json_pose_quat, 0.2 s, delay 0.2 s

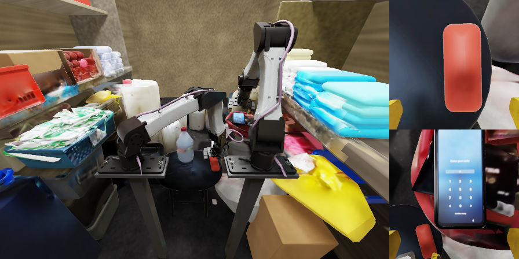R 465 -266 752, 47 -10 -88, -22 -98 -1, 94. L 334 -115 493, 41 3 -91, 5 -100 -1, 94. Camera -320 2 1114, 85 1 -53, 1 -100 0
{"right": {"position": [0.465, -0.266, 0.752], "rotation": [0.023, 0.963, -0.108, 0.245], "gripper": 0.094}, "left": {"position": [0.334, -0.115, 0.493], "rotation": [0.010, -0.978, -0.021, -0.209], "gripper": 0.094}}

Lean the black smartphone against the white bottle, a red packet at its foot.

{"right": {"rotation": [0.023, 0.963, -0.109, 0.246]}, "left": {"position": [0.337, -0.118, 0.495], "rotation": [0.008, -0.977, -0.023, -0.214]}}
